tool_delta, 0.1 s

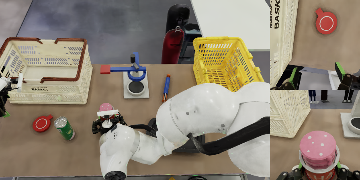R -114 831 425, -18 47 87, 98 0 21, 68. L -520 732 412, 0 100 -1, 35 0 -94, 88. Camera 864, 1 82 57, 100 -2 0

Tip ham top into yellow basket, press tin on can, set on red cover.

R497500501500500500459 L500500500500500500499
